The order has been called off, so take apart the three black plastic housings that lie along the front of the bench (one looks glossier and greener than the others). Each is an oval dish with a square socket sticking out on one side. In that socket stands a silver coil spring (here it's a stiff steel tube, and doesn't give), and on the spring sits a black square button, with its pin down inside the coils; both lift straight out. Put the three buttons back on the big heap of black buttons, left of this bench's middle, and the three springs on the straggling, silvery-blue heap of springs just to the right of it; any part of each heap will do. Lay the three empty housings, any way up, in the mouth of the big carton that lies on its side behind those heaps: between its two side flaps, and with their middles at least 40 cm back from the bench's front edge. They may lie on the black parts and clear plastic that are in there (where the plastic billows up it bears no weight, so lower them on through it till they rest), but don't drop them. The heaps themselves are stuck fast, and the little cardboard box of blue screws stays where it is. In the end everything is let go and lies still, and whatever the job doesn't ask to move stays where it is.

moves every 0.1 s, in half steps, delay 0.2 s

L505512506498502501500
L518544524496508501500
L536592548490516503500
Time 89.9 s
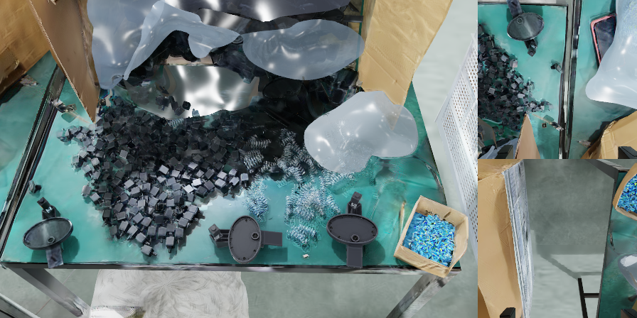C556 R638610339503588547400501506087 L368610350500588548400500501088

L557652570485526505500
L572708581481534506500
L579756577477542507500
L562710555481534506500
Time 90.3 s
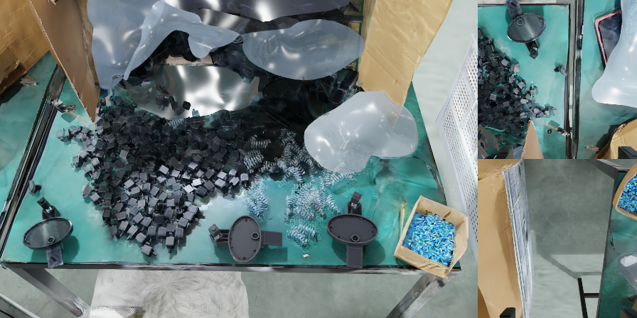C556 R638610339503588547400501506087 L371619355502589545400499507088

L560732536480536504500
L554742514480538504500
L549754495479540503500
L536700490484532503500
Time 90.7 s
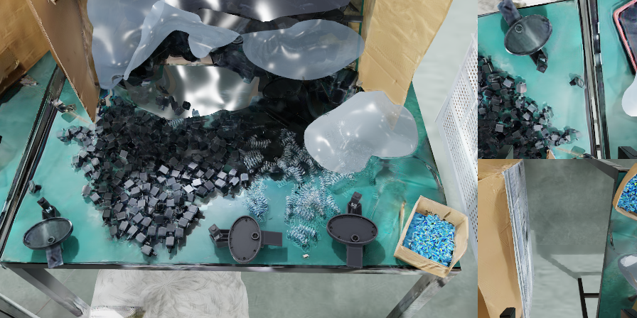C556 R638610339503588547400501506087 L379647363506593536403497523088

L529686475484530503500
L522658468486526502500
L517626470487522500500
L510588475492516499500
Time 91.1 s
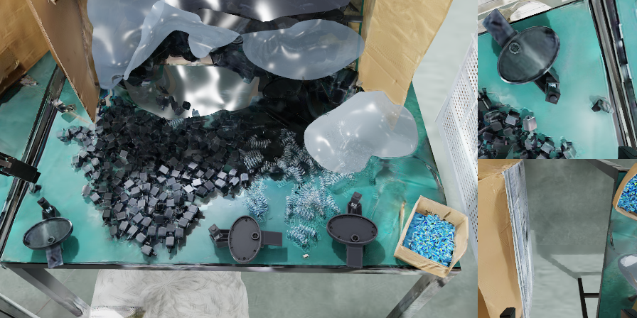C556 R638610339503588547400501506087 L385676361510596527407499538088

L507554484494510500500
L503528492
L502514496
L500508497
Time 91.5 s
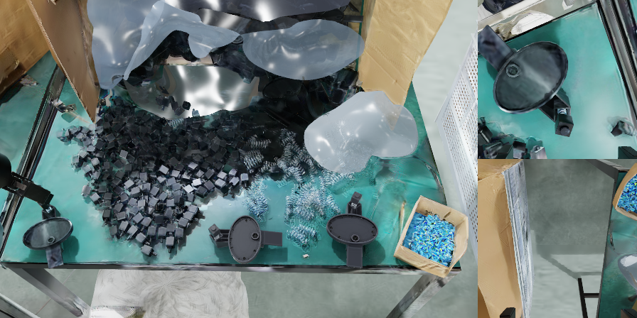C556 R638610339503588547400501506087 L386686359511597523410500544088

L502504499
hold
hold
hold
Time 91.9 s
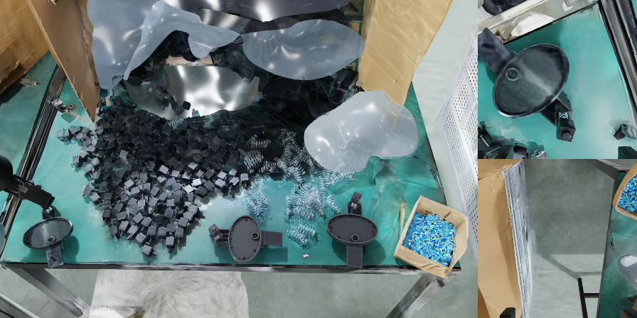C556 R638610339503588547400501506087 L386687358511597523410500544088

L498514501500508500460
L498524501500516500460
L497534503500524500460
L497530503500522500490
L497532503500522500467
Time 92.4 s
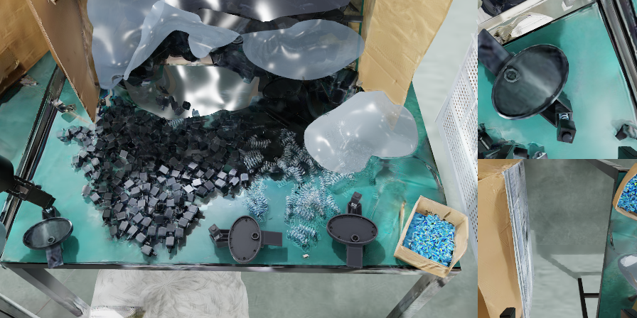C556 R638610339503588547400501506087 L386688359512597522412500547084

L497532503500522500483
L498532501500522500500
L498532501500522500500
L498526501500518500500
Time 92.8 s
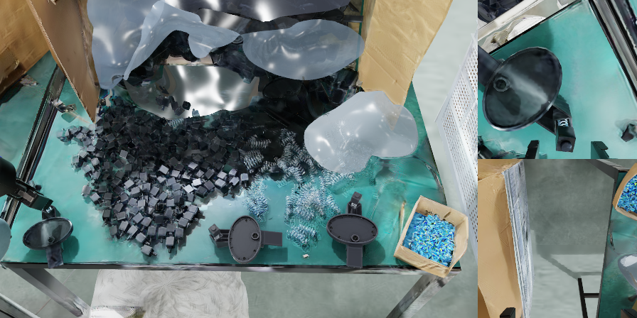C556 R638610339503588547400501506087 L386692359514597521417500556048

L498524501500512500500
L500522500500508500500
L500516500500504500460
L500512500500502500460
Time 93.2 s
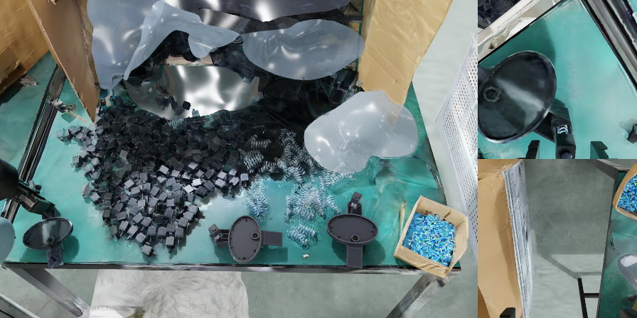C556 R638610339503588547400501506087 L386695359516597520421500562047

L499506498500500500460
hold
L499502498500500500462
L498500501500500500477
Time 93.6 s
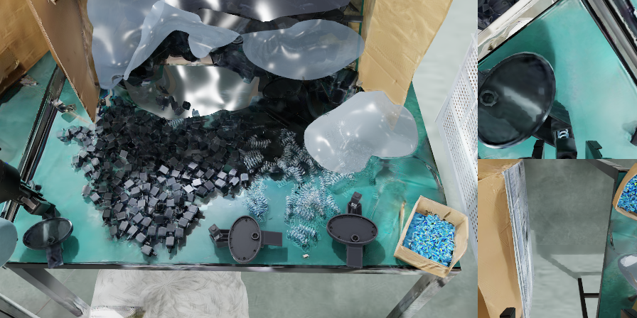C556 R638610339503588547400501506087 L386697359516597520422500562024

L498500501500500500484
L498500501500500500484
L498500501500500500484
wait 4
L500488500
L500476500
L500464500
L498454501
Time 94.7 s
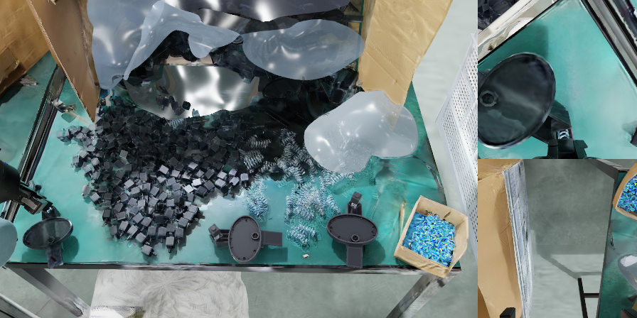C556 R638610339503588547400501506087 L386697359516597519422500562017

L498460501
L498470501
L498480501
L501488502
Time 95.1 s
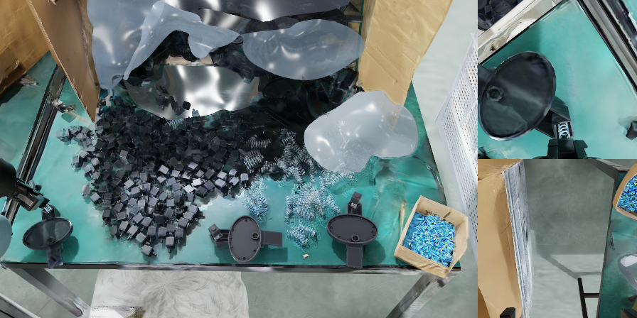C556 R638610339503588547400501506087 L386693359516597519422500562017

L501492502
L501496502
hold
hold
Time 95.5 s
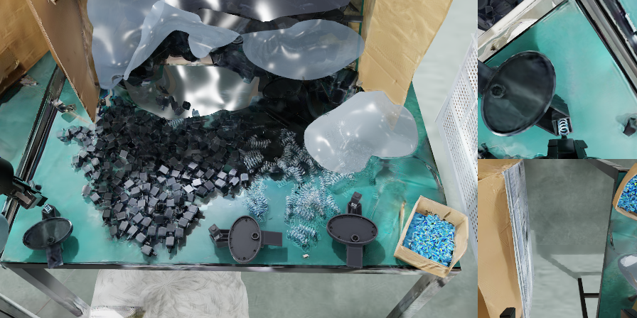C556 R638610339503588547400501506087 L386691359516597520422500562017

hold
L507498505502504499490
L526498512500516497490
L554500523500534494490
L585502532499554493490
L617504542501574489490
L644506545502590487490
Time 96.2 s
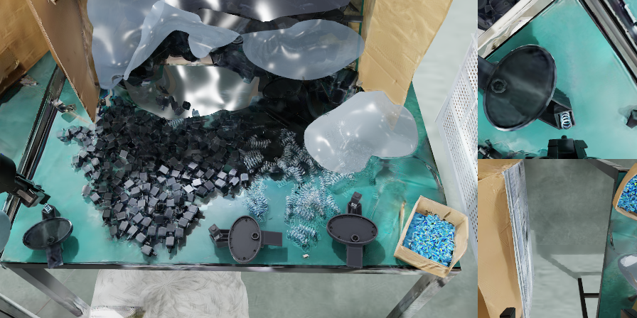C556 R638610339503588547400501506087 L388690360518597519426501567017

L661506547504600483490
L670508545507604481490
L668510540509600479490
L658510534509592479490
